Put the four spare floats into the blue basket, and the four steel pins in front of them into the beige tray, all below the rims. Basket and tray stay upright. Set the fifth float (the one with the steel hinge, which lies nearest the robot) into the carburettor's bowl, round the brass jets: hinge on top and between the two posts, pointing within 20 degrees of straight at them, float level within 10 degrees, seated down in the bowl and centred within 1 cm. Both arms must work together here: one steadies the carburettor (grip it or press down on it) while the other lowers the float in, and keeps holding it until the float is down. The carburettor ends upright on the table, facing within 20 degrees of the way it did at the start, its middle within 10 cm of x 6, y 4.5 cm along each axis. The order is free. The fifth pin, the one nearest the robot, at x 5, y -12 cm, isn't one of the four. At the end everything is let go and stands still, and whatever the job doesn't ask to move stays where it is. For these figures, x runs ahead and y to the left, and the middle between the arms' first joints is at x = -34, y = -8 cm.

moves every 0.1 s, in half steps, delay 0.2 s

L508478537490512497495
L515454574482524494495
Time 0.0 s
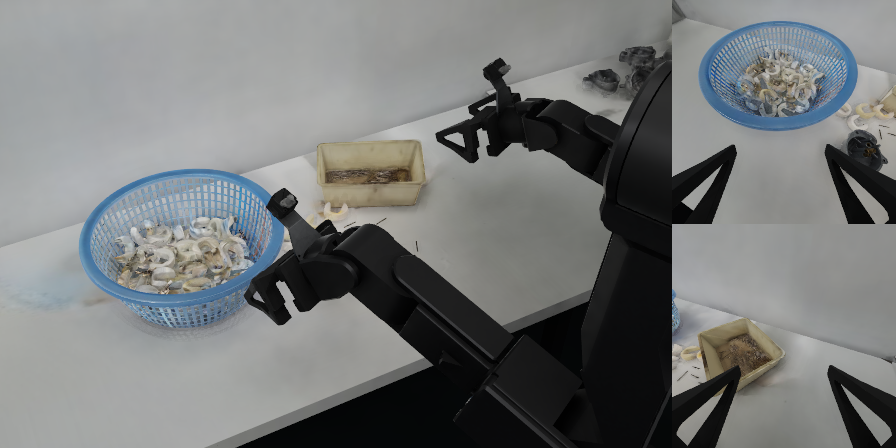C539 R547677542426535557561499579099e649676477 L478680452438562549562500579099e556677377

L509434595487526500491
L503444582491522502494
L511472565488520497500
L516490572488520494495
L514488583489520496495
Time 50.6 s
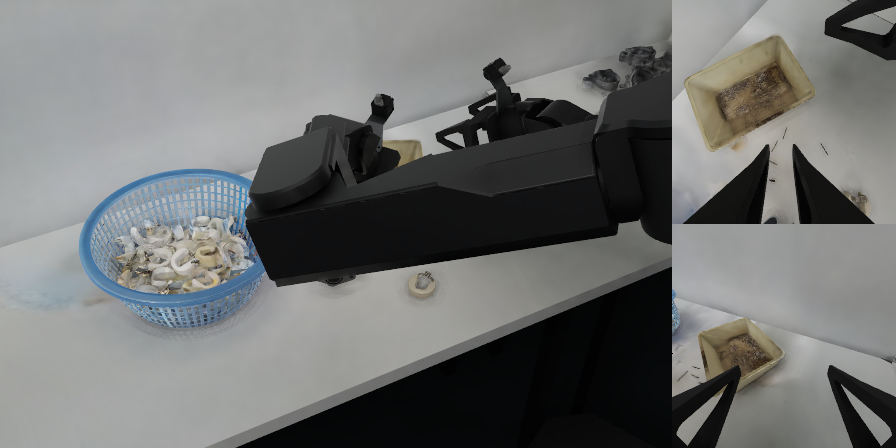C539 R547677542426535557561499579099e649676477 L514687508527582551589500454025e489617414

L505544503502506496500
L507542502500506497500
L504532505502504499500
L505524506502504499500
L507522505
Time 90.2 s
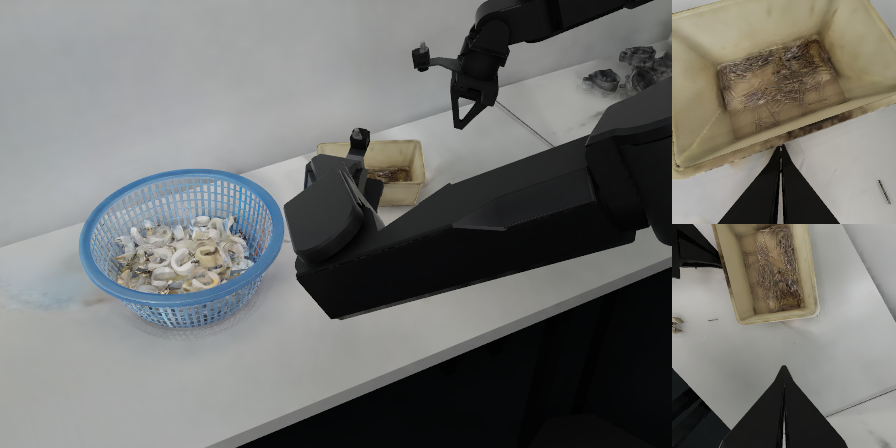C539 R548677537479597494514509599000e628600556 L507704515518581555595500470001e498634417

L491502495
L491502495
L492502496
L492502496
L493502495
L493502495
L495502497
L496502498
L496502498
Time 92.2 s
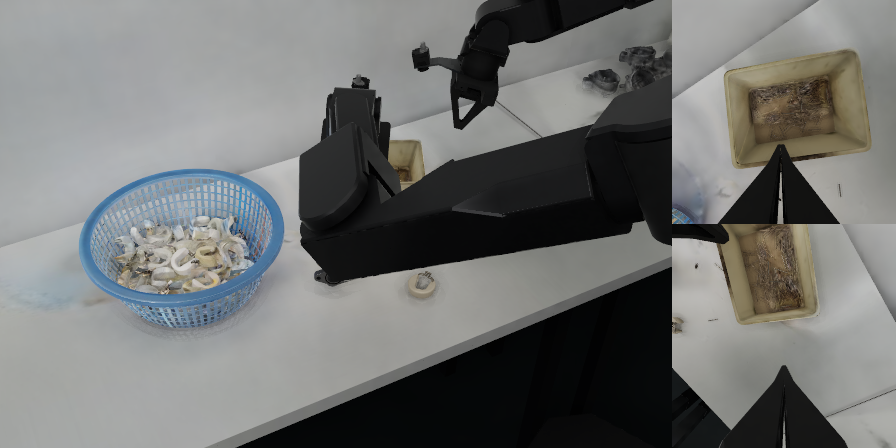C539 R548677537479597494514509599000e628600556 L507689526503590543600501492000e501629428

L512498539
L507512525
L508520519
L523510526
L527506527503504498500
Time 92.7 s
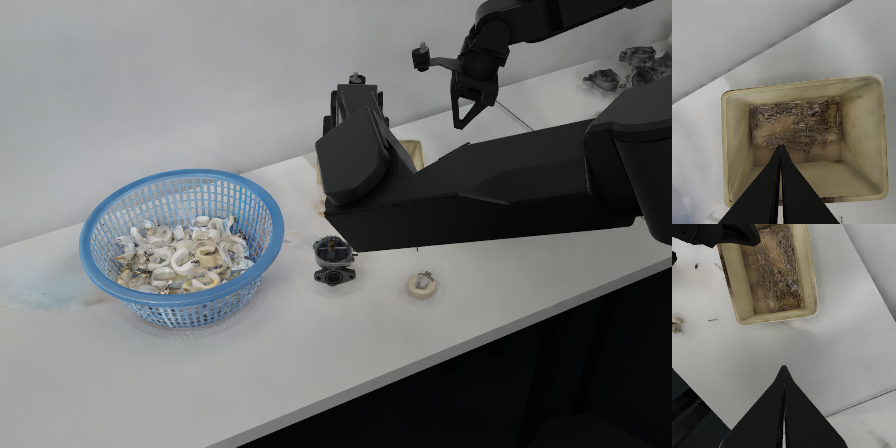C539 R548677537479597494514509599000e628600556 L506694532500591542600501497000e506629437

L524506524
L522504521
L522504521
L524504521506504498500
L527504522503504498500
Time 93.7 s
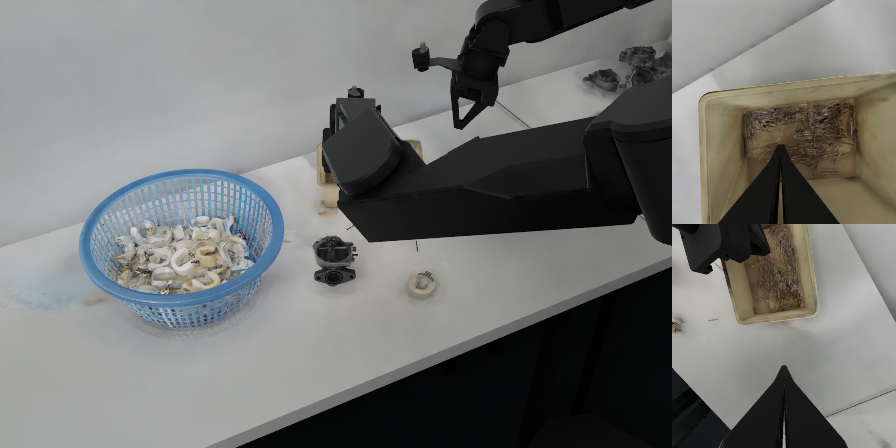C539 R548677537479597494514509599000e628600556 L506699534501591542600501496000e510629441

L525486519
L522488518504504499500
L514492512
L507494505
L502496503
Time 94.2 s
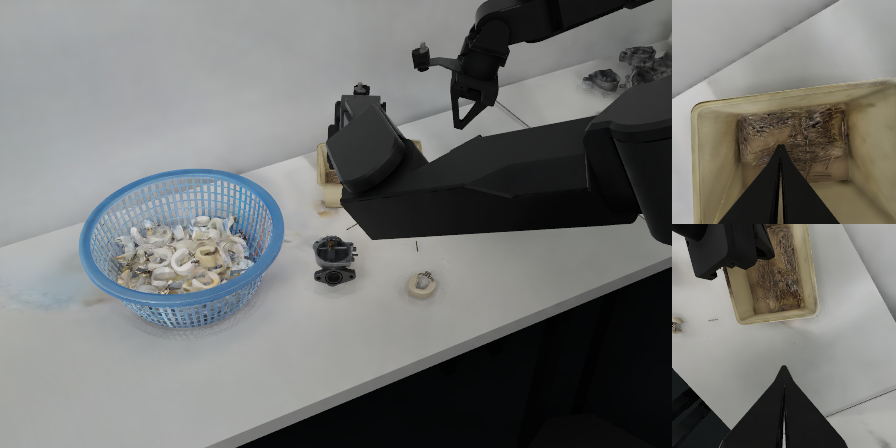C539 R548677537479597494514509599000e628600556 L509698536502590543600501495000e510629442

hold
hold
hold
L500500500500500500514
L500500500500500500514
L498500501500500500511
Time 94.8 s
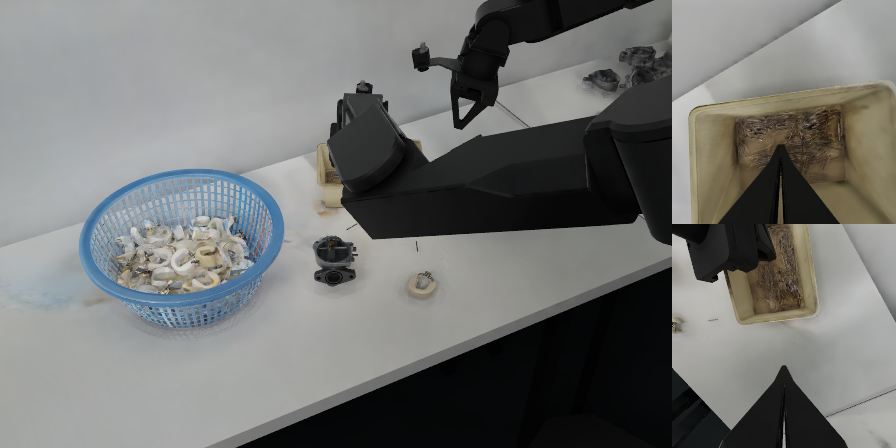C539 R548677537479597494514509599000e628600556 L510698536502590543600501494003e510629442

hold
hold
hold
hold
L498464497497512500500
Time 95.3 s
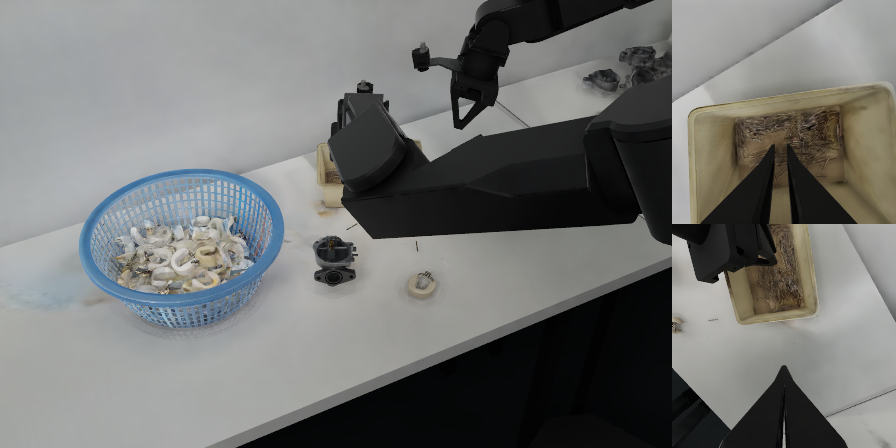C539 R548677537479597494514509599000e628600556 L510698536502590543600501494013e509628442

L499430496496526501500
L485418484500532503500
L469434461499532506500
L464478429494526505500
L471500418492524503500
L482500435496520501500
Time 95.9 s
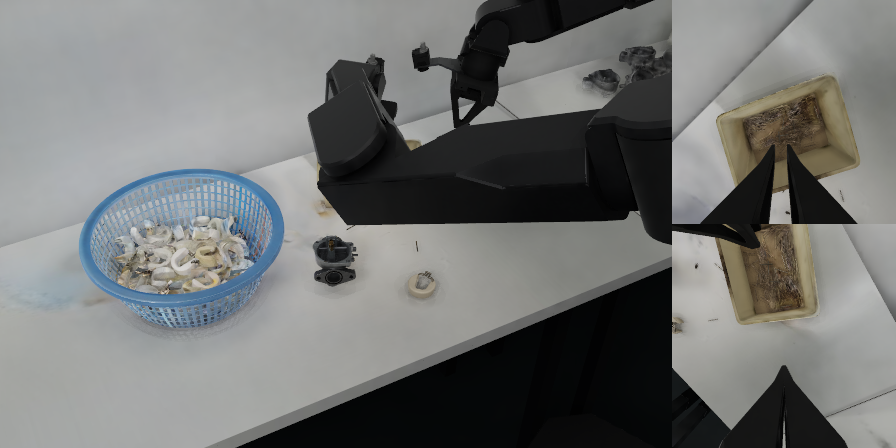C539 R548677537479597494514509599000e628600556 L509685530511592537595502468013e503622437

L485500438497520502500
L487500429496526501500
L482502435496520501500
L475516446495518504505
L488524459495524504505
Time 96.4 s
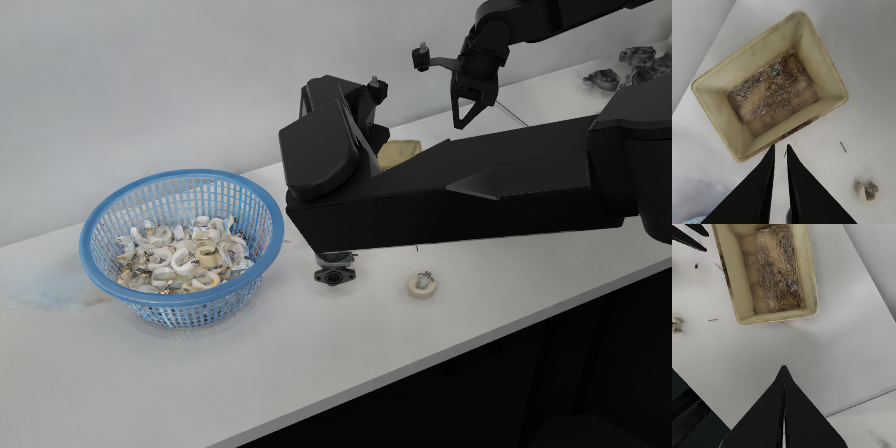C539 R548677537479597494514509599000e628600556 L507687513518594530585500447014e496621427

L485524468495518504500
L476528479495510504500e501502502
L477528487495508504500e506504508
L486526496497504500500
L501518504499506498500
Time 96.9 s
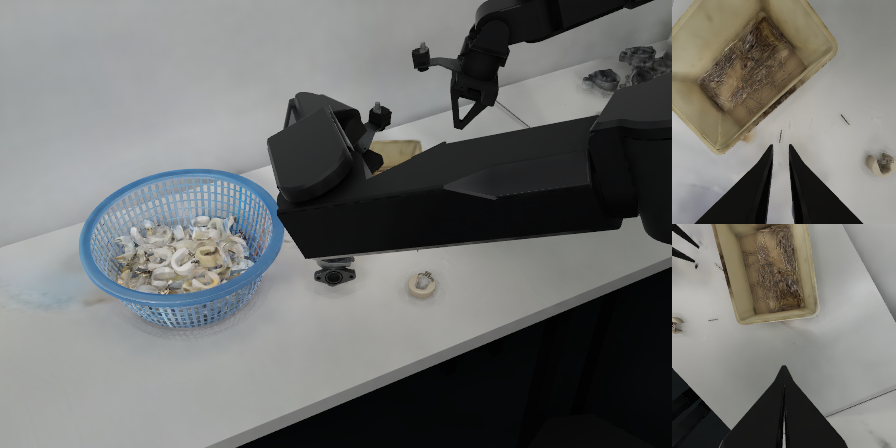C539 R548677537479597494514509599000e628600556 L504692508520595524576501435017e495620426

L500518500497506500500
L496520495497506502500
L495520494497504502500
L498516497498506501500
L499514498
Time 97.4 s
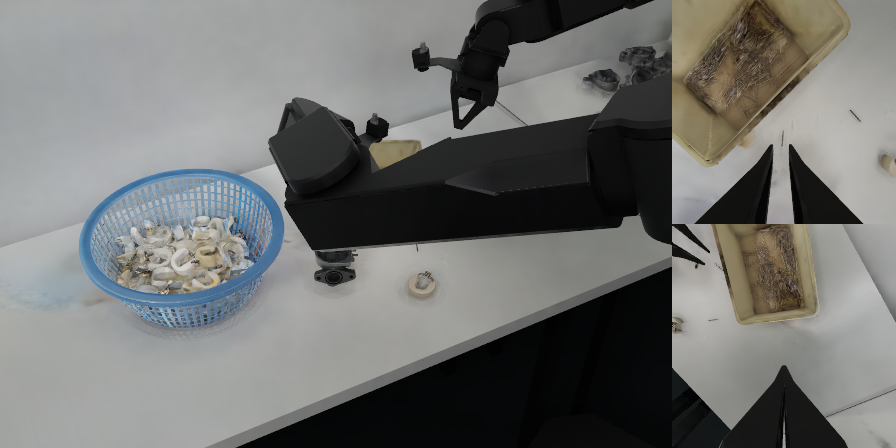C539 R548677537479597494514509599000e628600556 L505696508522595523572500431017e497621429

L497506500
L496502498
L496500498
L496500498
L496500498
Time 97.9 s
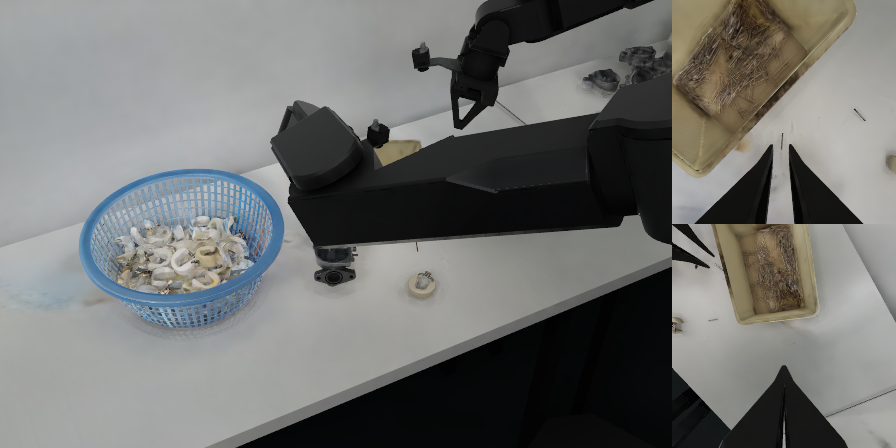C539 R548677537479597494514509599000e628600556 L505698508522595522571500429017e497621430

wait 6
L501510502498498501500
L501518502
L507524502499498498500
L510520503
L511520501
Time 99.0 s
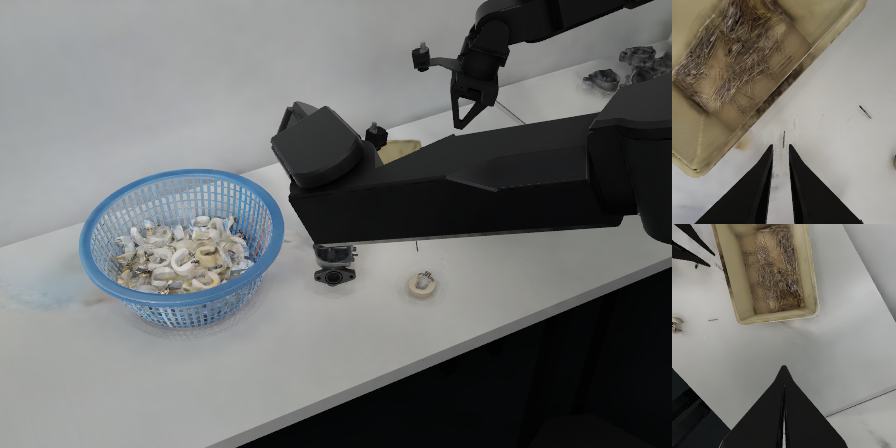C539 R548677537479597494514509599000e628600556 L504700508521595522571501430017e498621431

L513522500
L513524500
L512522499
L510520497
L510516497
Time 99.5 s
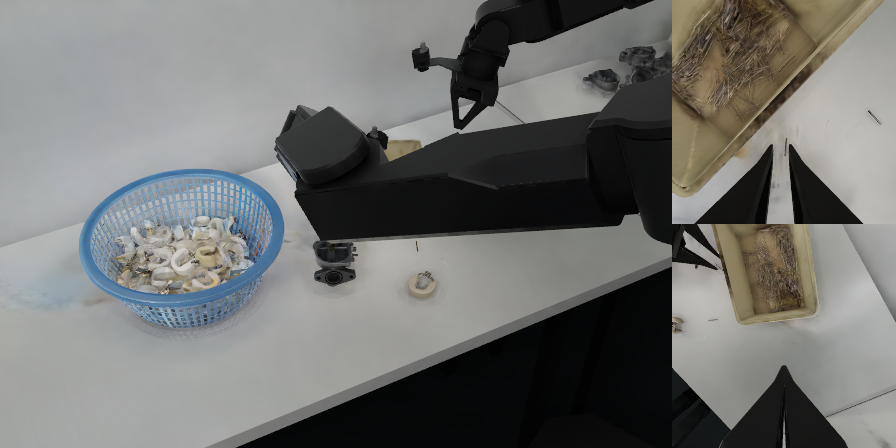C539 R548677537479597494514509599000e628600556 L505703509521595522571501430017e499621433

L512512499
L510508500
L510508500
L510508500
L510508500
L509508498
L504504499
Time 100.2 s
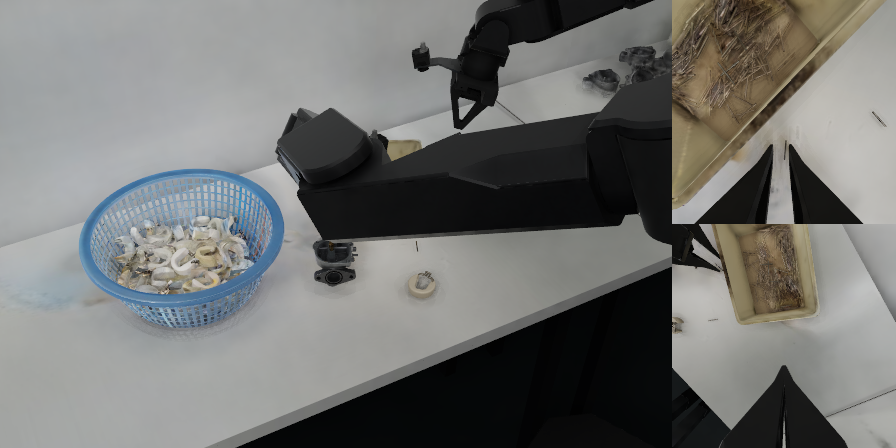C539 R548677537479597494514509599000e628600556 L506704509521595522571500430017e500622434

hold
hold
L502502499500498500482
L502502499500498500482
L505502496499500498494
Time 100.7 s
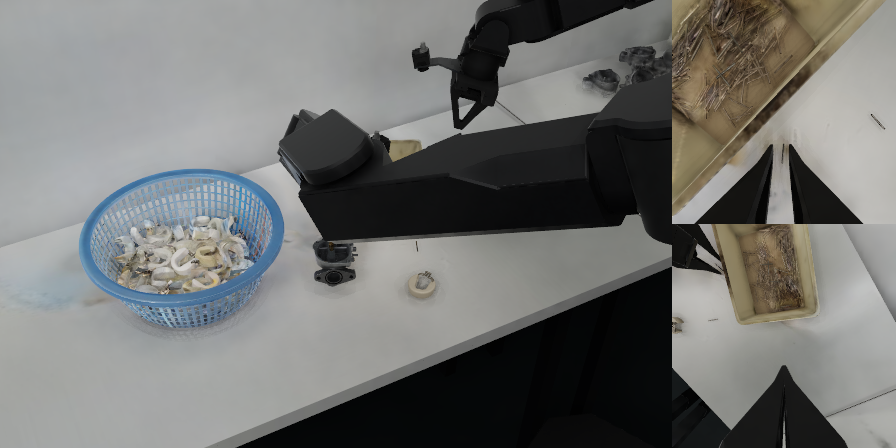C539 R548677537479597494514509599000e628600556 L505704509521595522572501430006e500622434

L502504496
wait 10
L498466494502494499500
L493430491503486498500
L489416493510476497500
L486420498512468499500
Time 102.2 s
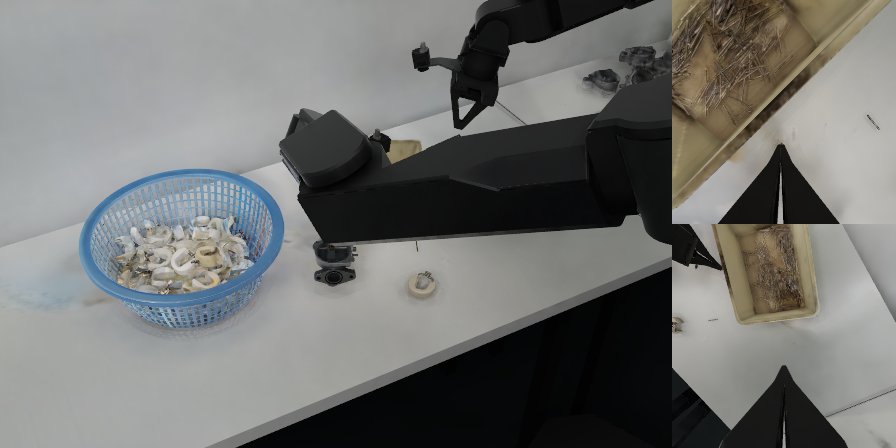C539 R548677537479597494514509599000e628600556 L507699508521595521575498434000e499623431

L509436511512470496500
L517446525512470496500
L519462546511468494500
L515474562509466495500
L517486548505482496500
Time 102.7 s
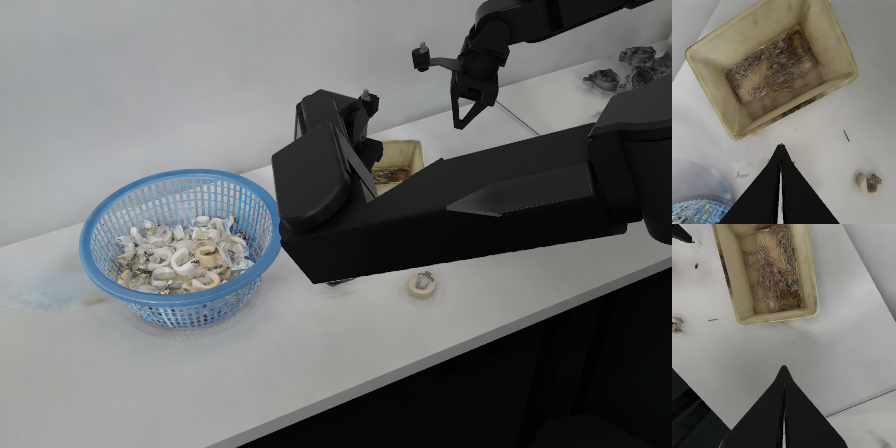C539 R548677537479597494514509599000e628600556 L504686514511593535593502464000e496626423

L525490554506484495500e530520535
L504496560506470498500e534522540
L510498548505476493500
L517504550505480496500
L502512552506472498500
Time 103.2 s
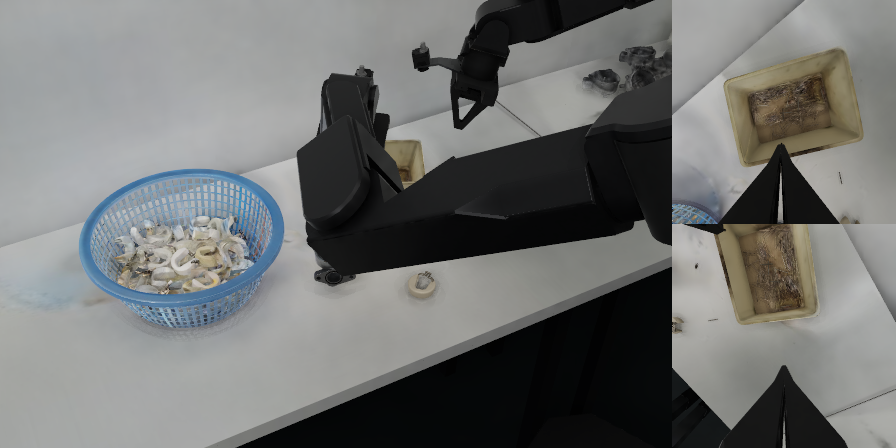C539 R548677537479597494514509599000e628600556 L509685527506591541598501483000e502630430

L505514539503480498500
L507524522500492497500
L492530509
L487534503
L494528502
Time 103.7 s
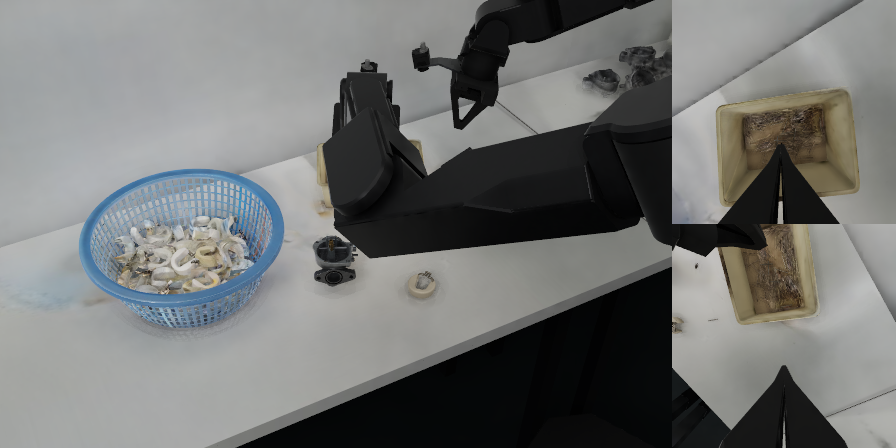C539 R548677537479597494514509599000e628600556 L510690535502590544600500494000e508632437

L499522506
L501518504
L497516502
L497514502
L497514502
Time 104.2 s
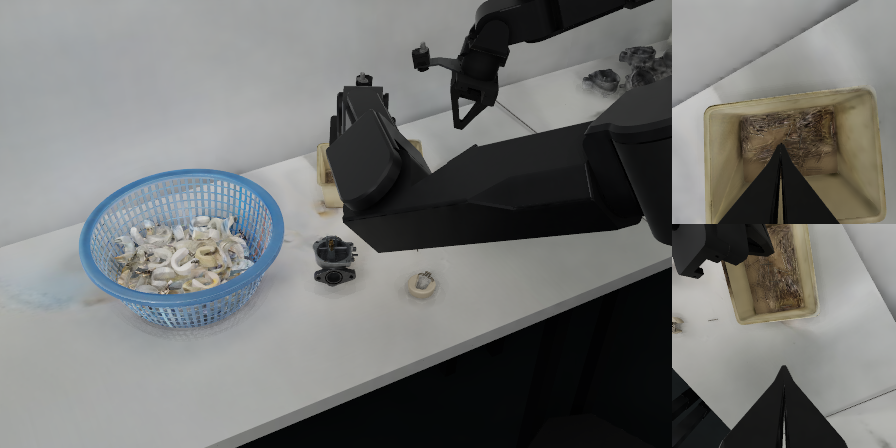C539 R548677537479597494514509599000e628600556 L510695536503590544600500495000e510632439

L500514503
L500508503
hold
hold
hold
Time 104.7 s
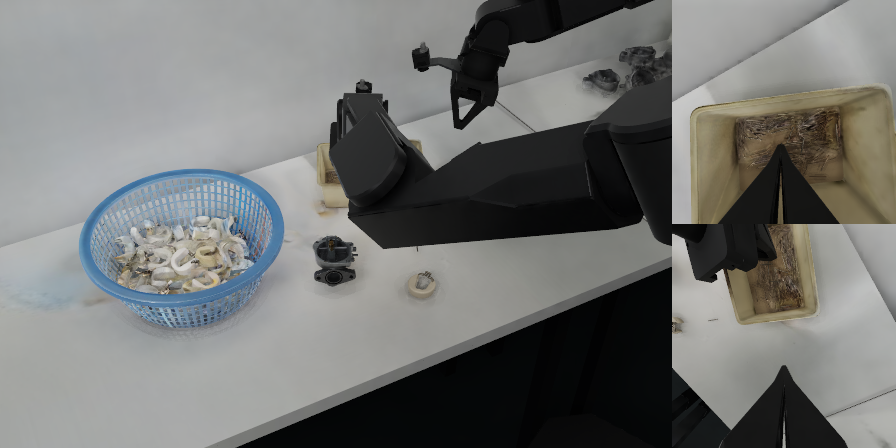C539 R548677537479597494514509599000e628600556 L510698536502590544600500495000e511632441

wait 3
L498496501
hold
L498498501500502500514
L500498500500502500514
L497500500500500500511
hold
hold
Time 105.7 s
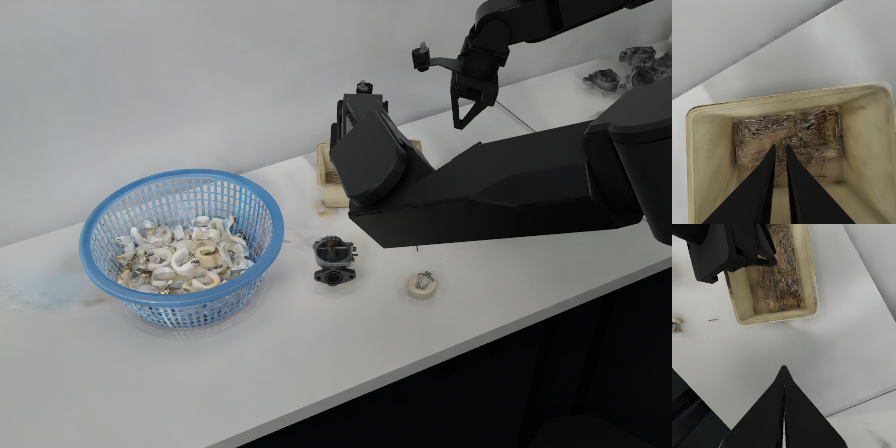C539 R548677537479597494514509599000e628600556 L510698536503590543600500494013e511632440

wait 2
L497468500506498501500
L497438500511498501500
L500418500517502499500
L496446495512500499500
L492458473516500498508
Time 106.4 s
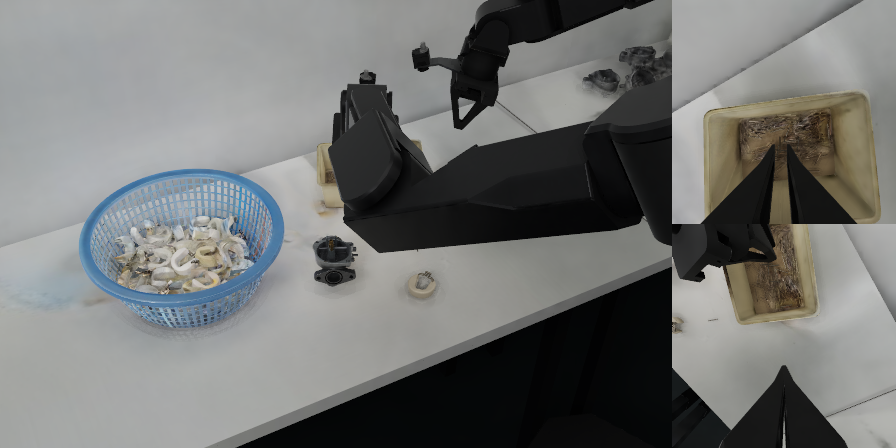C539 R548677537479597494514509599000e628600556 L511690537502588548600501494013e509633436

L492458451523500497508
L485462436523498497505
L489484425519500498512
L498488430522502498511
L492494422522500498506
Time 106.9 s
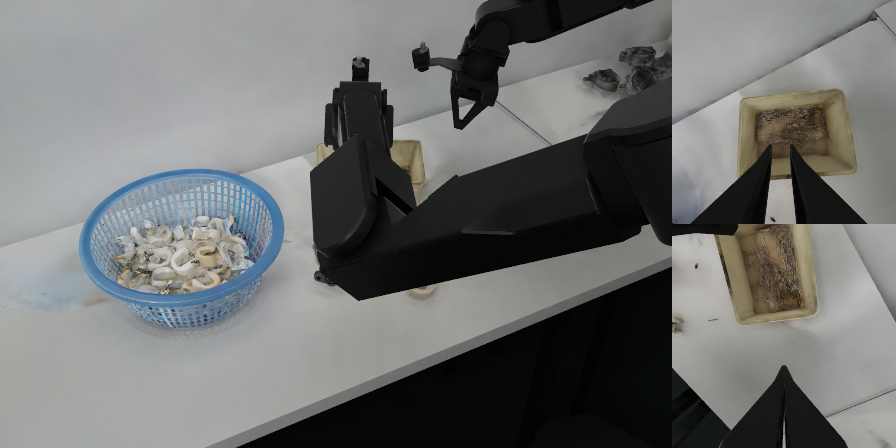C539 R548677537479597494514509599000e628600556 L508680526502578563600501495027e502638419

L490502442512500499500
R491504476501490502514 L490500442512500499511
R486510453501482504510 L493490439520500500511
R483516430499476506508 L486496417520498500507
R493514442500482503500 L487510434507498499500e508522425
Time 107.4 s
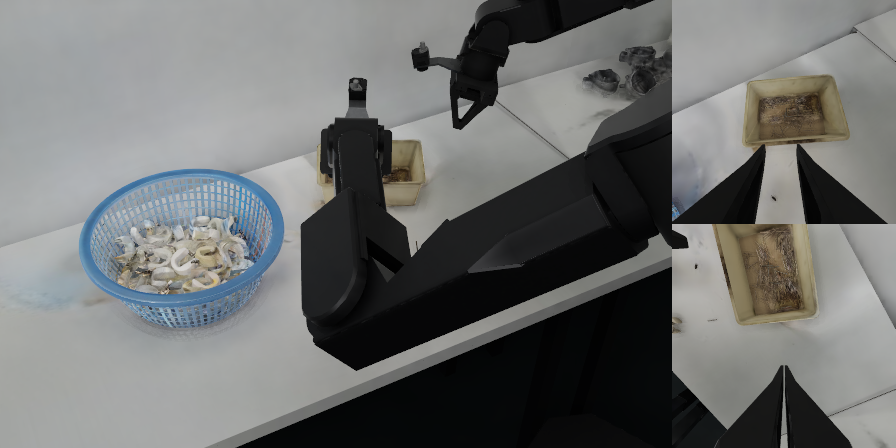C539 R547677536477597494510508599010e627600556 L507678514503568574600501495039e500643402

R495514445498482501509 L490504442508498501511e510518431
R488514443499478506509 L497486444522500498510
R484518428499474506505 L487496416520500500506
R495514445498482501500 L480510432507496499500
R495512448498484501510e484524492 L486506440507496499511
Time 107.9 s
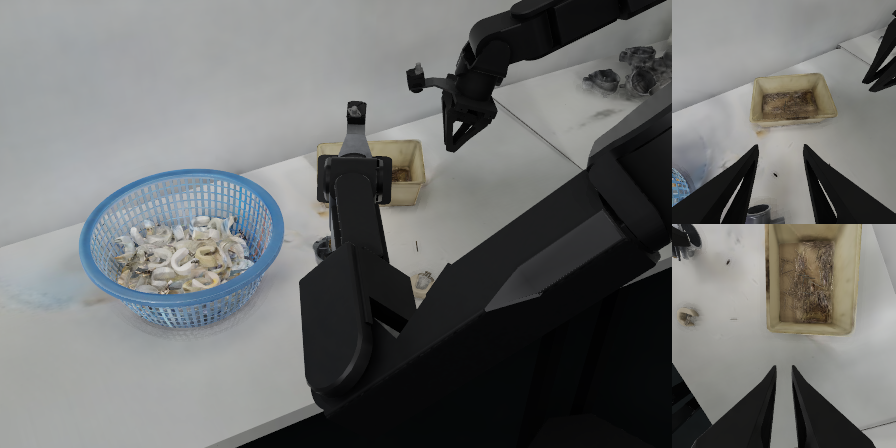C539 R543680523473596491492507599017e622604555 L504679499503556582600500496049e501646383

R490514445501480504510e480528490 L497488441518500501511
R483516424497476505506 L486496414518500501506
R485504446497482505500 L484512431506498501500
R489506453498484504510 L484506441507496499511
R492514448501480504510 L494488441518500501511
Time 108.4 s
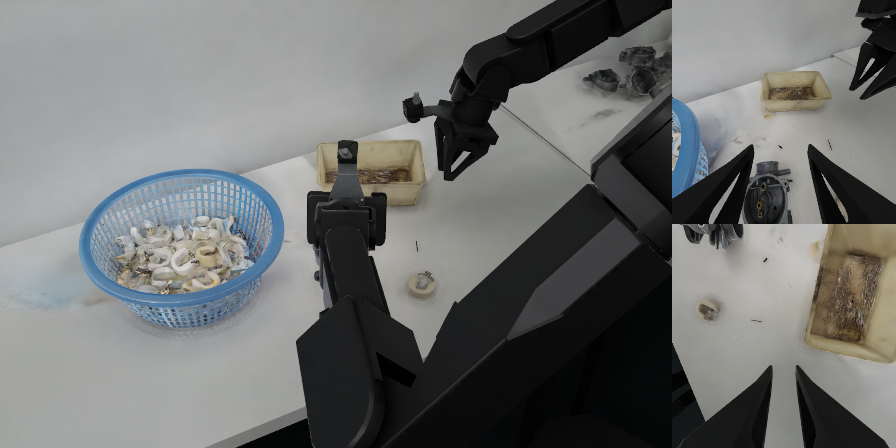C539 R540683511471595487476506597028e615609553 L501680483502547589600500497062e503644364

R489518427499474506507 L485500413516498500507
R494514444498482501500 L484512431e519488440
R495514445498482501510 L487518444510498500510e521496453
R489516437501476504510 L491516446526498500510
R488518430501476504506 L485540433516496498506
